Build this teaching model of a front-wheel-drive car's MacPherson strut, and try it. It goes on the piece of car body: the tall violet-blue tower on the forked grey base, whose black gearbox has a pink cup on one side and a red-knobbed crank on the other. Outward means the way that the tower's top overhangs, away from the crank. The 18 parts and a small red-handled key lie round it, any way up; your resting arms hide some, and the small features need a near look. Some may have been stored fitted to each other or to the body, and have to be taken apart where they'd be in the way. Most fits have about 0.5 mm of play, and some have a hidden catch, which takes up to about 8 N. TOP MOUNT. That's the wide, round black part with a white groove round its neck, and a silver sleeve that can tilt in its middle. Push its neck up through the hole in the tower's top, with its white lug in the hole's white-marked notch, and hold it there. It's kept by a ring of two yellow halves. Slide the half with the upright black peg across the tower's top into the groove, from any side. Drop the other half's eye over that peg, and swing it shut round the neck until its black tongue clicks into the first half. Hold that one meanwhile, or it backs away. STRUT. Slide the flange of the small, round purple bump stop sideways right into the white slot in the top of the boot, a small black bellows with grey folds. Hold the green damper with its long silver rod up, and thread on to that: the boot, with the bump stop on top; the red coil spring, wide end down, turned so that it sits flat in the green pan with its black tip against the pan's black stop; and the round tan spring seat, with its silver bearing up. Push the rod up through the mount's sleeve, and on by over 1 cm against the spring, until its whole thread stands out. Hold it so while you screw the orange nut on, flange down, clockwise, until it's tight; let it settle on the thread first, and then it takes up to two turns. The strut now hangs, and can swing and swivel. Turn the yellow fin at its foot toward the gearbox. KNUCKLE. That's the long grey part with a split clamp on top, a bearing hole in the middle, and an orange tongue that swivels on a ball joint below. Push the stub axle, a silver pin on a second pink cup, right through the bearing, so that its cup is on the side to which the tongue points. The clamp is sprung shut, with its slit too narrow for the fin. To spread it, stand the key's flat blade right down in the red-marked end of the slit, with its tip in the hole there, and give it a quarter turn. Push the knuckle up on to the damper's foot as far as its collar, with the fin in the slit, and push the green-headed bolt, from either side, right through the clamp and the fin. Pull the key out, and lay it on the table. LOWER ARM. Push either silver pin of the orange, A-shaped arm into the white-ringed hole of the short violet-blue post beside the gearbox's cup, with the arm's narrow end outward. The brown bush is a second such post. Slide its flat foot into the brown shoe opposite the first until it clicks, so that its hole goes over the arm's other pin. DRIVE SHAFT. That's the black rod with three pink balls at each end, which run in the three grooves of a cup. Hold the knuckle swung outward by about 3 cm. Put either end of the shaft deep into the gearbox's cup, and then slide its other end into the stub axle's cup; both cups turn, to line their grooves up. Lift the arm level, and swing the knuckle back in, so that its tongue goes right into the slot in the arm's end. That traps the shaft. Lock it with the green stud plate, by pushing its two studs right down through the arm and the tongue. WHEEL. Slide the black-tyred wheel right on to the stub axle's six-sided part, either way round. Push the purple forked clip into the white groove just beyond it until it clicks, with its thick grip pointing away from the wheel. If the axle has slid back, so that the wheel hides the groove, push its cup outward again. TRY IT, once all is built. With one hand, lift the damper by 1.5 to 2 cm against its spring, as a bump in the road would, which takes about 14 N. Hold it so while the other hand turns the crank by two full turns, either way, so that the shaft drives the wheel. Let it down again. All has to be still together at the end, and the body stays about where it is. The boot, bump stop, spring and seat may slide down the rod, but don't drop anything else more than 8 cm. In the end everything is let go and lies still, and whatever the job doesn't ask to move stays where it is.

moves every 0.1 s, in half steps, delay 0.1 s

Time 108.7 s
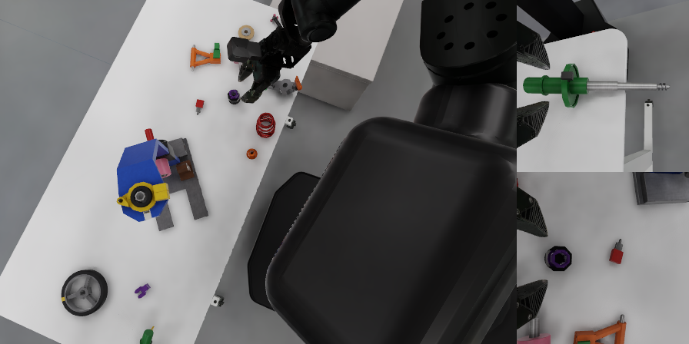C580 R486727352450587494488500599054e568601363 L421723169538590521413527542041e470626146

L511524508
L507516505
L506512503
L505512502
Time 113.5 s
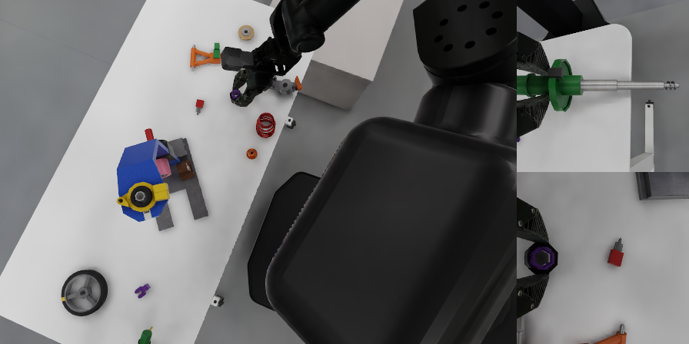C580 R481734351451587494487500599037e563606361 L424727172537591521413526542025e473627145

R485414465500490504490 L529472532501518522490
R484426459500488504490 L529490532500516521490
R491436455499488503490 L530498529499516519490
R487454473500494504490 L518498520501510511490e524500485
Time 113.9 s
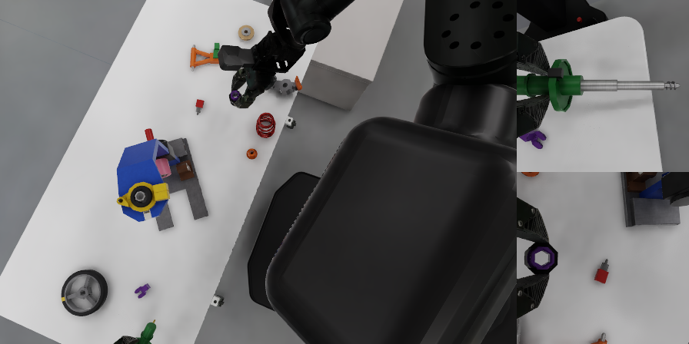C580 R482720342452587490480500598037e568599363 L427722179523596518415511551025e481622133

R488454475500494504490 L516496516500510512490e524500485
R495446462501490502490 L516496528501512518490
R488434454500488504490 L524496535502514520490
R487454473500492504490 L517498518500508512490
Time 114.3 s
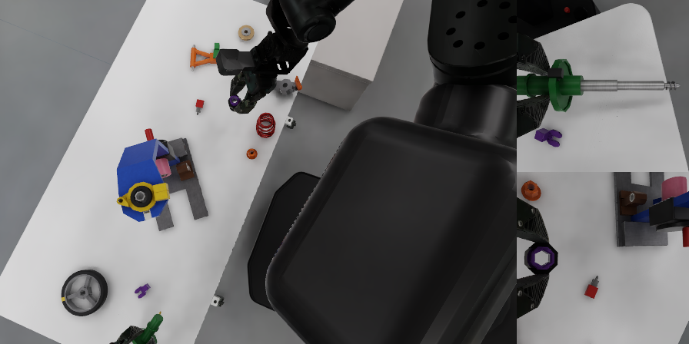C580 R482711335452587487474500597037e571595363 L430722184513598517419501558025e485620129

R490454474499492503490 L519498517500510512490
R495446462501490502490 L515496524501512518490
R489434451500488504490 L525496532502514520490
R491454471499492503490 L518498520500510512490
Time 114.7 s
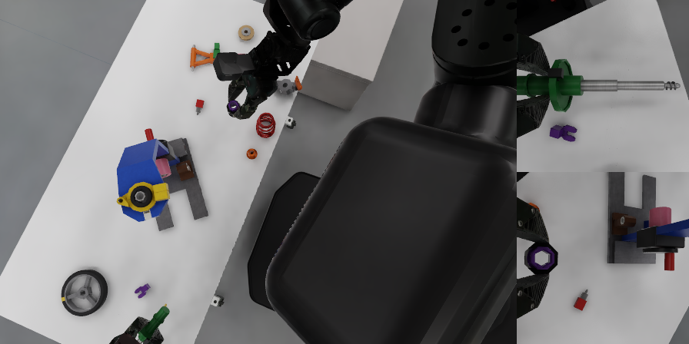C580 R482702327453587484467500595037e573592364 L433722189503599517424491564025e488618126

R489454472499492503490 L518498520500510512490
R494446460501488502490 L515496526499512519490
R491436450500486504490 L527496533501514518490
R490456469500492504490 L521500521501508511490
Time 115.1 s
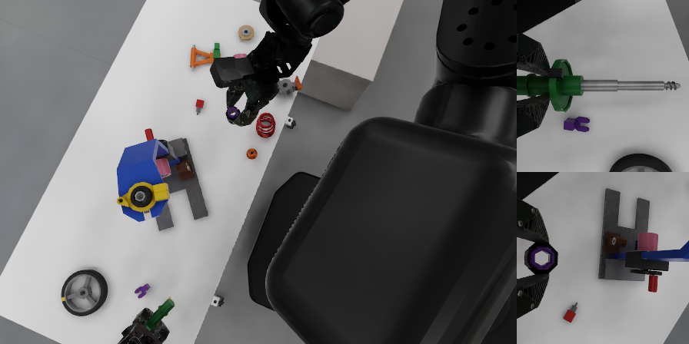C580 R482694319455587480461500592037e573590364 L436721194492598517431482570025e490617125

R491460468500492504490 L518500520500508512490
R495454455501488502490 L517498527501512518490
R491444443499486503490 L528498537503516519490
R489458463500490504490 L522500522501510511490
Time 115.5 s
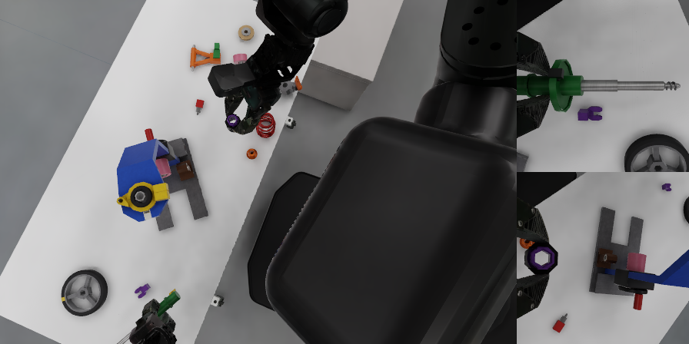C580 R483686311456587477454500589037e572589364 L439721199481596518439474575025e493617124

R490464462500488504490 L520498523500508509490e519514501
R496460447499486503490 L516496528501510518490e523518503
R494452435499484503490 L525498537502512520490
R491466459500488504490 L523502524501508511490
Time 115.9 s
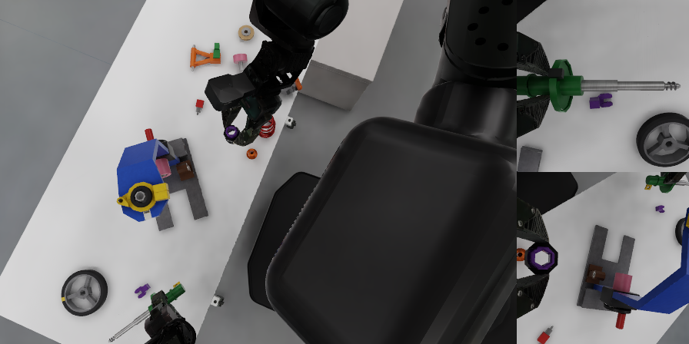C580 R483679302458587473447501585037e569589365 L441720205471594520449467580025e496619124

R490468457500488504490e475516500 L523500524501508511490
R497464445501486502490e462520501 L516496528501512518490
R498460426499482503490 L529498539503514517490
R497472454499488503490 L520500523501508511490
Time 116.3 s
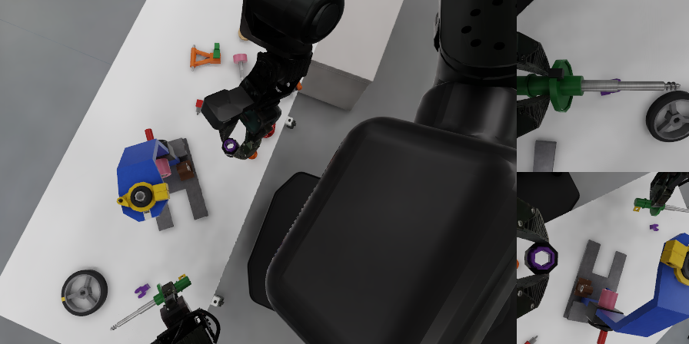C580 R483673292461587470440500580037e562591365 L445719210462590523460462583025e499622124

R494470456499488503490 L520500523501508511490
R497466445499486503490 L516496528501512518490
R493458430498482505490 L526500534501512518490
R495470457500488504490 L518502520501508511490
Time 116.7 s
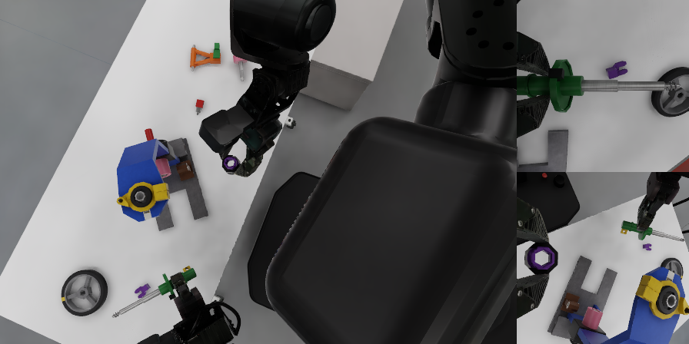C580 R484668281464587466433501574037e553593364 L448719216454585527472457586025e503625126

R494472460499488503490 L524502530502512515490
R496470452501486502490 L523496542499518528490
R490476466500490504490 L541502553502520529490
R491488489 L540502551502520529490
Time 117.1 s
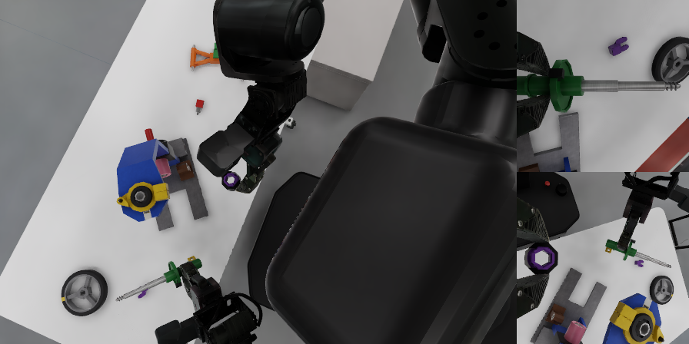C580 R484664272466587463426500568037e543594363 L452718224444575533490453588025e508630128

R496494500 L539502549502520529490
R496494500 L537502550502520529490
R496494500 L536502549500518530490
R496494500 L534502550500518530490
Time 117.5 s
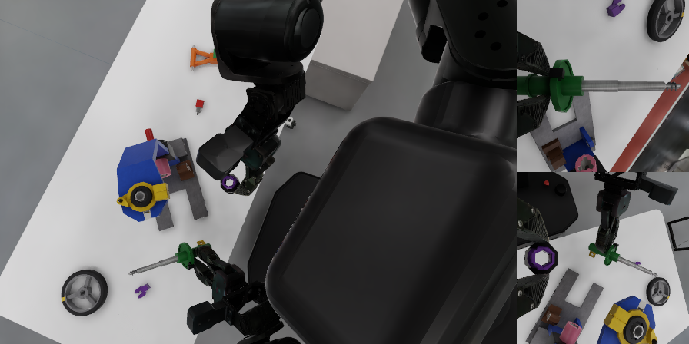C580 R484663272466586463426500567037e542593362 L459717235434560544515453587025e515636133

L535502551500520530490
L533500551500520530490
L530498550501520531490
L530498550501520531490
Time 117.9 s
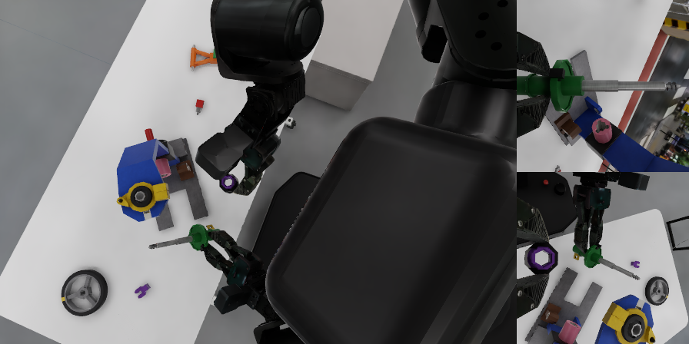C580 R484662272466586463426499567037e542593362 L466716246429544555538458583025e520642140

L530500550500520530490
L528498551501520531490
L528498551501520531490
L528500551501520531490
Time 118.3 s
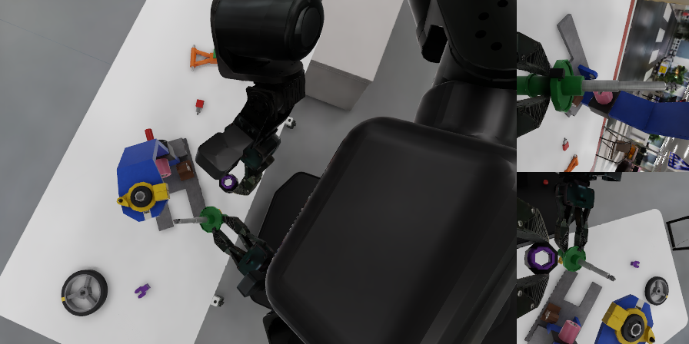C580 R484662272465586463426499567037e542593362 L473715256430527567559469574025e523648149

L528498551501520531490
L524498546500518530490
L512500530501510518490
Re498510497 L509500525502508515490
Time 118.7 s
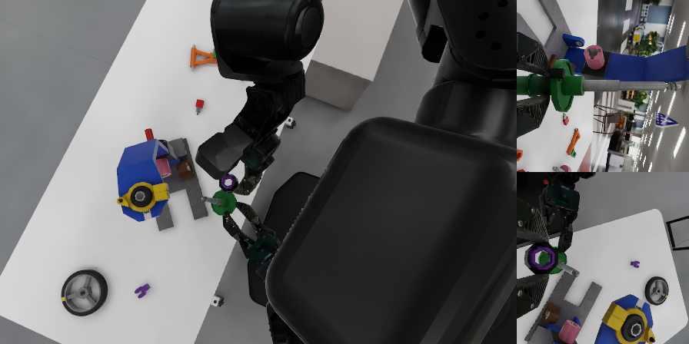C580 R484662272465586463426499567037e542593362 L479714266436512576574483565025e524652159

Re498510497 L513496527501510518490
R503504498 L509496525502510515490
R502502499 L506496519502508512490
L503498514500506509490
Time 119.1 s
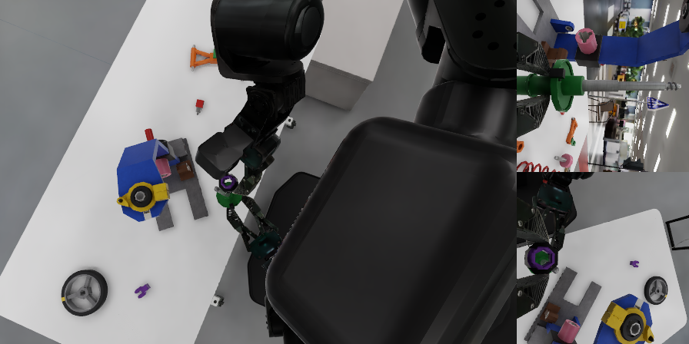C580 R483662272465586462426499567037e542594362 L483714271441505581580491559025e523654165

L502498512499504507490
L504496511500504509490
L505494513502504508490
L503496514502504508490
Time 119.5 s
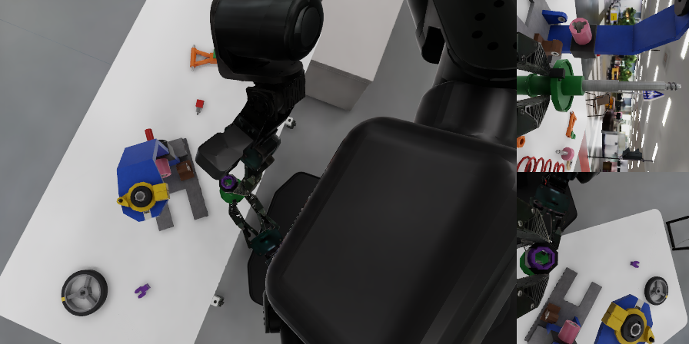C580 R483662271465586463426499567037e542594362 L484714274444502583583496556025e522655168

L502496512501504506490
L499498507
L499496503
L498496501
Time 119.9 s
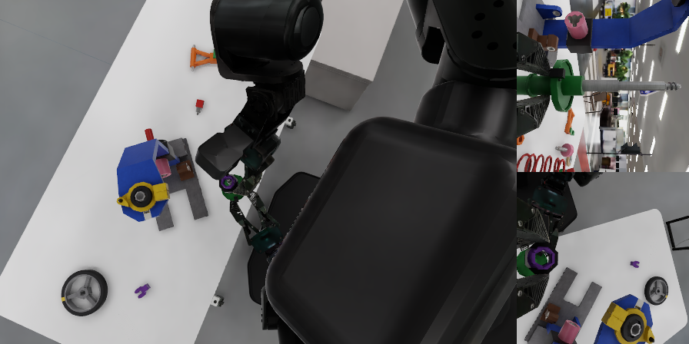C580 R483662271465586463426499567037e542594362 L485714275446500584584498554025e521656171

hold
hold
hold
R500504504502500499490
R499508507
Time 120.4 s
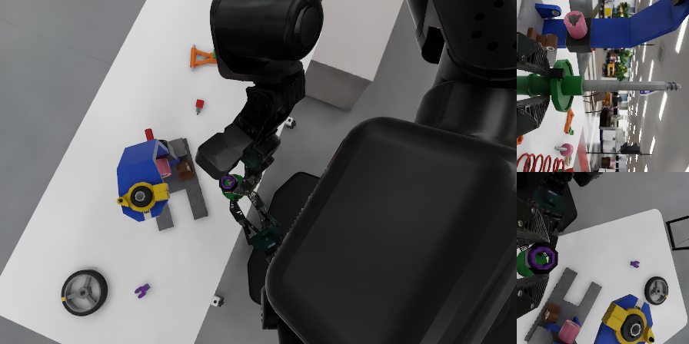C580 R483662272465586463426499567037e542595362 L485714275446500584584498554025e521656171

R498510508503498498490
R500514512505496497490
R499510507
R498510505
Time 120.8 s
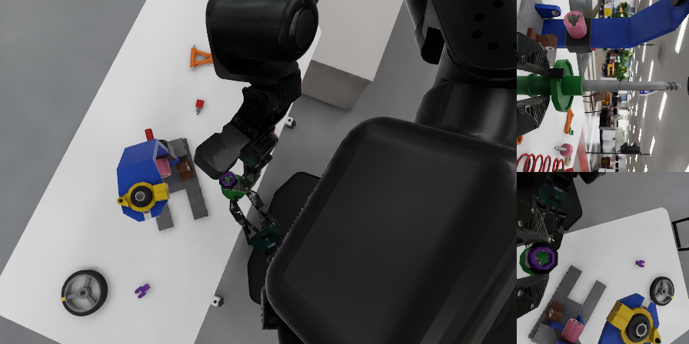C580 R483664273467587464425498566037e541595362 L485713275446500584584498554025e521656171

R500514504503500501490
R502512503
R502508499
R502508499
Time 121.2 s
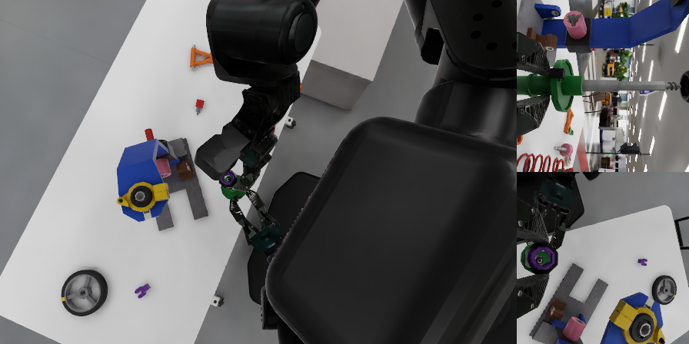C580 R483666274467588466425497566037e541596362 L485713275446500584584498554025e521656171

R502506499
hold
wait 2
R500504500
R500506500
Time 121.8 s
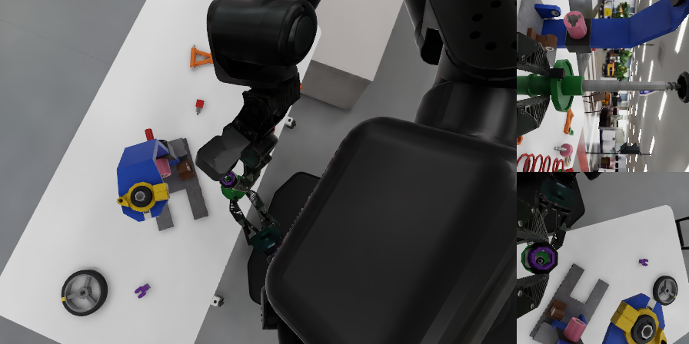C580 R483667274467588466425497566037e541596362 L485713275446500584584498554025e521656171

R501510497498498501490
R501514497
R504510500
R504510500
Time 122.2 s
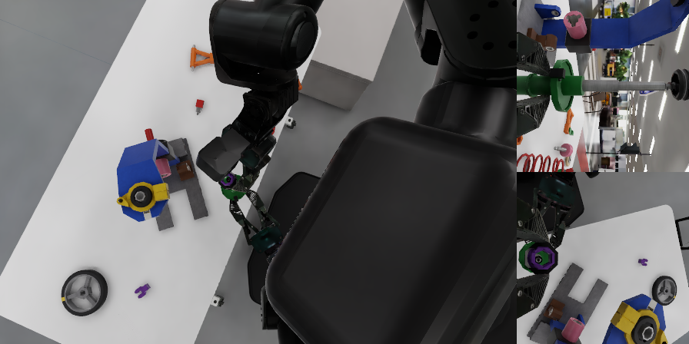C580 R482669274466587465424497565037e542597362 L485713275446500584584498554025e521656171

R502512499
R503512498
R503512498
R502510499
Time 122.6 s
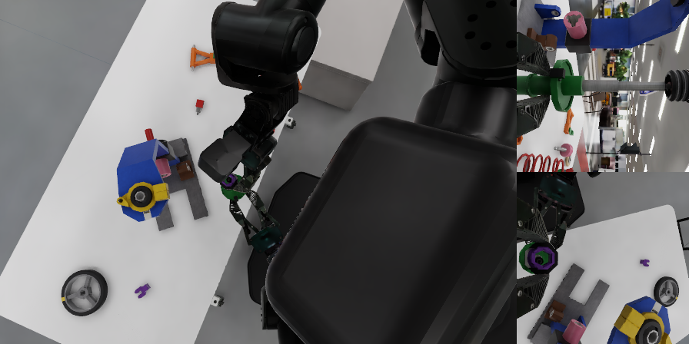C580 R483671274466587465424497565037e543598362 L485713275446500584584498554025e521656171

R503506501
hold
hold
hold
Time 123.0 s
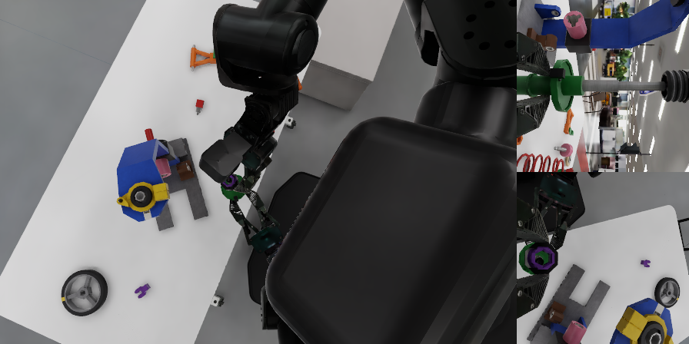C580 R483672274466587465424497565037e543599362 L485713275446500584584498554025e521656171

hold
R499502503
R497502504
R497500506
R495500507
R496500505
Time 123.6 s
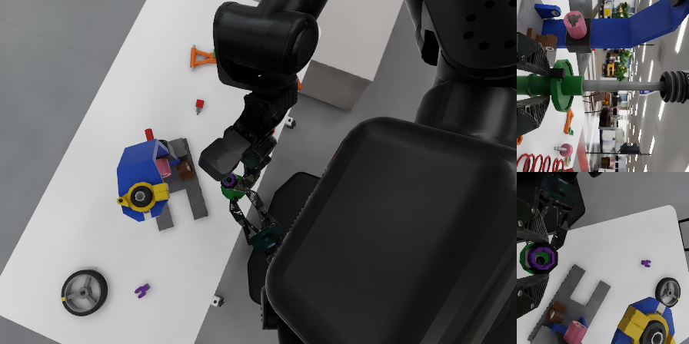C580 R483672275467587465424497565037e543598362 L485713275446500584584498554025e521656171

R497498502
hold
R497498502
R497498502
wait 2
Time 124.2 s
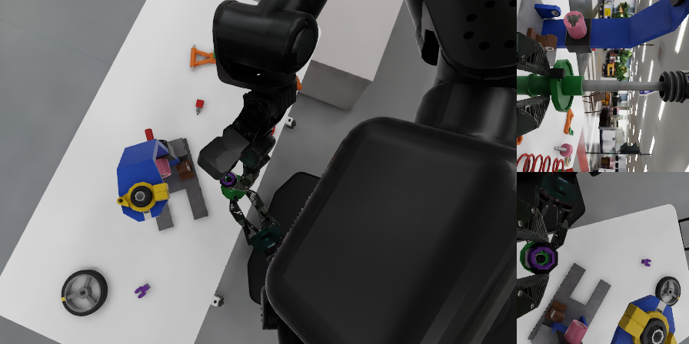C580 R482672275467587465424497565037e544598362 L485713275446500584584498554025e521656171

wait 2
R501504502
R501506502
R503514501502502499490
R504520500
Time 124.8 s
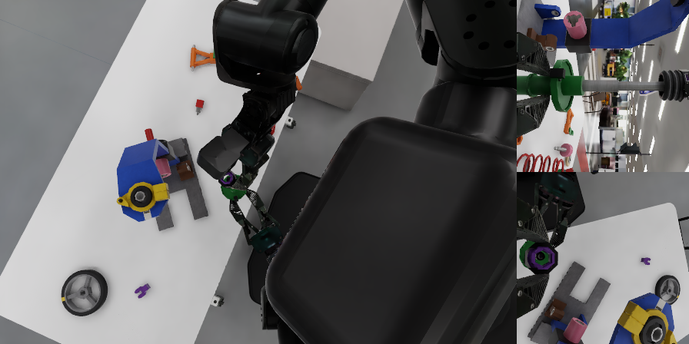C580 R482673276466587466424496565037e544599362 L485713275446500584584498554025e521656171

R507522496
R504524495
R505526497
R507524496
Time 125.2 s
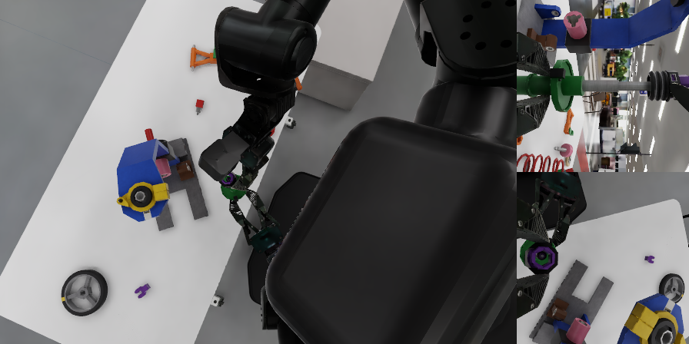C580 R482677276465588466425496566037e544600361 L485713275446500584584498554025e521656171

R507526496
R505530497
R505532497
R504530495
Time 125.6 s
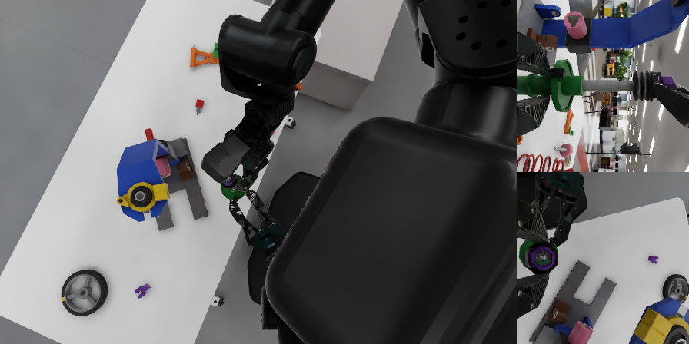C580 R482682276465588466425496566037e545602361 L485713275446500584584498554025e521656171

R504522495
R504518495
R504516495
R505518497
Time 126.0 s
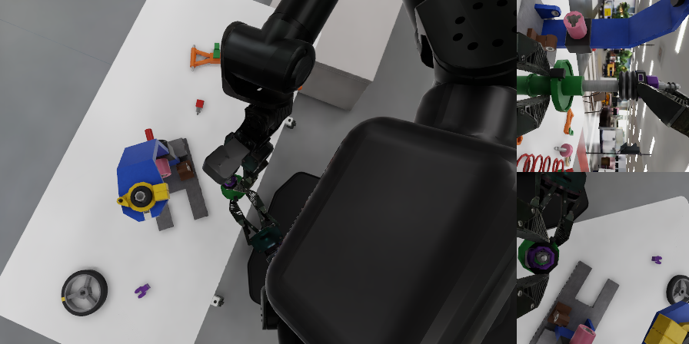C580 R482686276466588466425496566037e545604360 L485713275446500584584498554025e521656171

R505516497
R505516497
R504516495
R504514495
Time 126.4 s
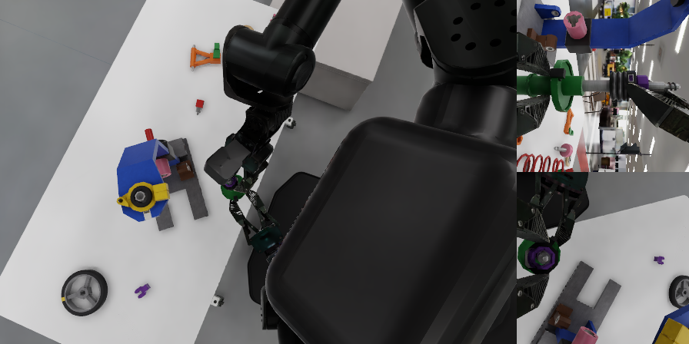C580 R482689276466588466425496566037e545605360 L485713275446500584584498554025e521656171

R504508495
R504504495
R504502495
R504502495
R503500496
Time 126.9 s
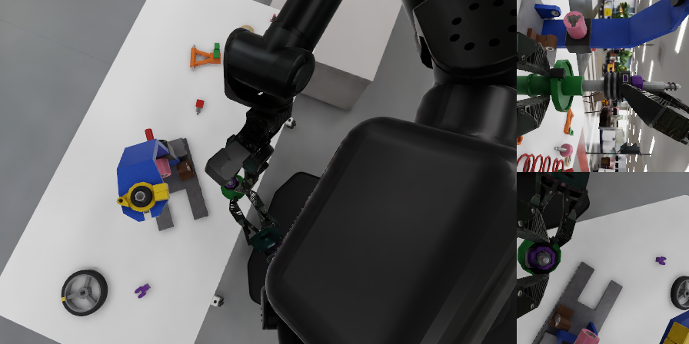C580 R482690276466588466425496566037e546606360 L485713275446500584584498554025e521656171

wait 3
R502502499
R502504499
R502508499
R501510497
R500512500
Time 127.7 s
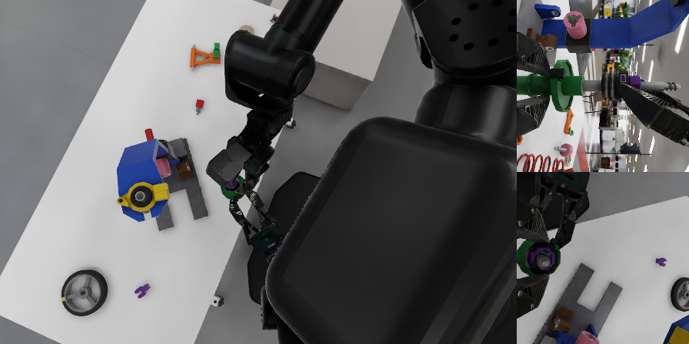C580 R483691275466588466425496566037e546606360 L485713275446500584584498554025e521656171

R500512500
R501512502
R501512502
R503512501
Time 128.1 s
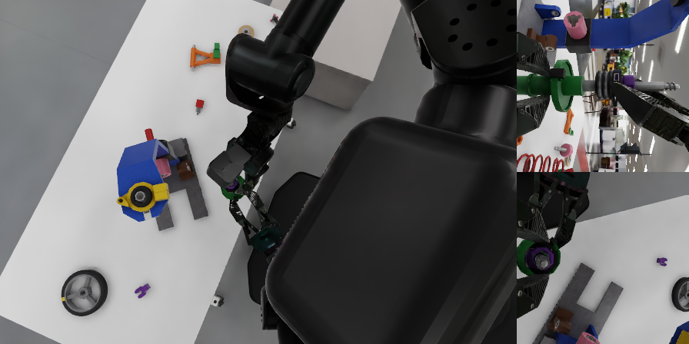C580 R482693275466588466425496566037e546607359 L485713275446500584584498554025e521656171

R502510499
R502506499
hold
hold
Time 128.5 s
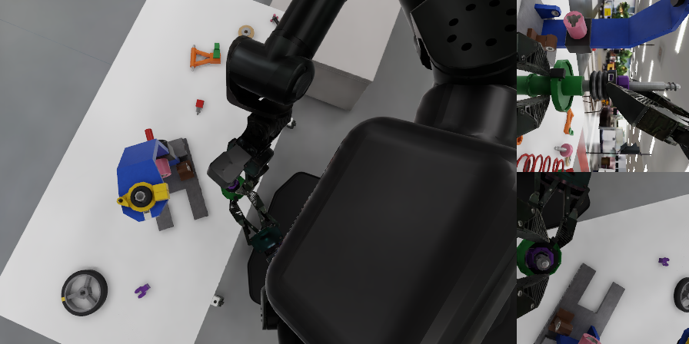C580 R482694275466588466425496566037e546608359 L485713275446500584584498554025e521656171

hold
R503500501499500498514
R503500501499500498514
R500500500500500500512
R497500504500500500505
hold
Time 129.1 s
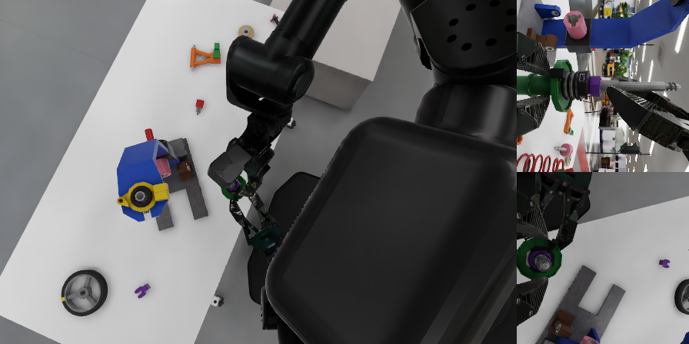C580 R483694275467588465425497566049e546608359 L485713275446500584584498554025e521656171

R497500504
R497498502
hold
hold
hold
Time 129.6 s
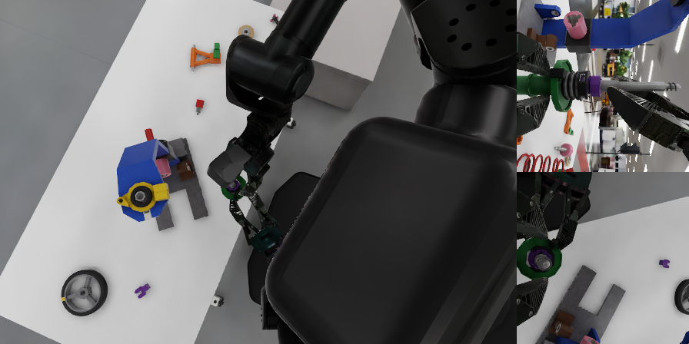C580 R483694275467588465425497566049e546608359 L485713275446500584584498554025e521656171

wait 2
R501498502499500498489
R501498502497500499489
R500496504497502499479
R505496504498502497484
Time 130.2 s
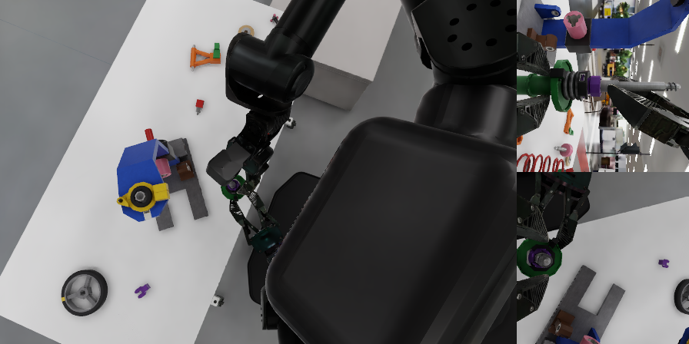C580 R483694276467588465425498566039e546607360 L485713275446500584584498554025e521656171

R503496501499500498486
R498498501500498500492
hold
hold
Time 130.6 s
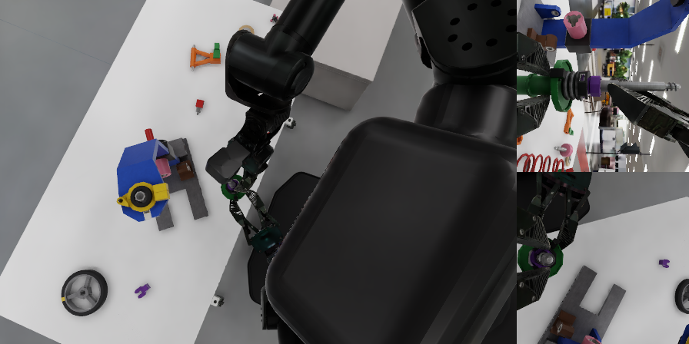C580 R483693276468588464425499566023e547607360 L485713275446500584584498554025e521656171

hold
hold
hold
R500500500500500500478
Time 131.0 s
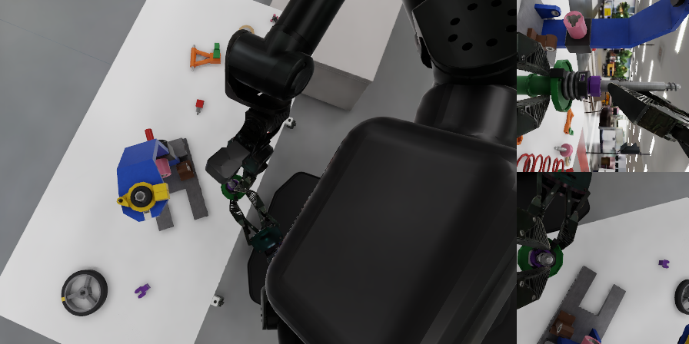C580 R483693276468588464425499566022e546607360 L485713275446500584584498554025e521656171

R500500500500500500478
R500500500500500500485
R500500500500500500486
R500500500500500500486
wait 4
L500500500500500500514
L500500500500500500508
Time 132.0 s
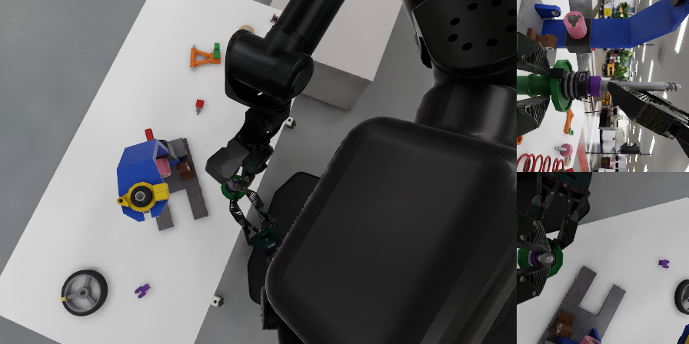C580 R483693276468588464425499566015e546607360 L485713275446500584584498554025e521656171

R500500500 L500500500500500500506
hold
hold
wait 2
L499502503500498500484
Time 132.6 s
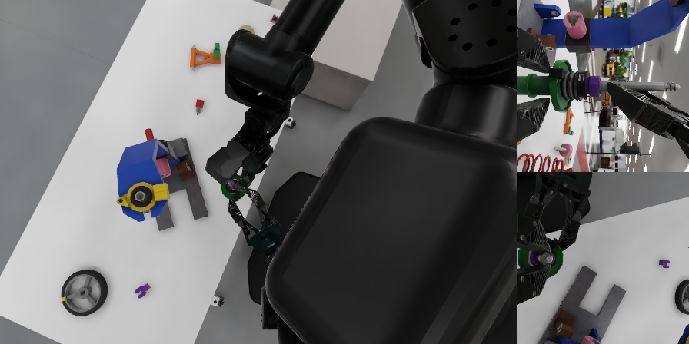C580 R483694276468588464425499566015e546607360 L485713275446499584584498554032e521656171

L497502506500498500484
L496500509502500499504
L493498508502500499508
R503500498 L495498507500500500506
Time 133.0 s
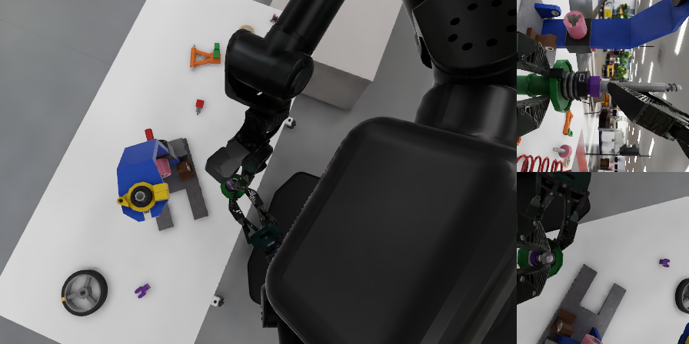C580 R483694276468588465425499566015e547607360 L484713276445499584584498555028e521656172

hold
L502500499500500500468
L501502497500500500468
L501502497500500500475
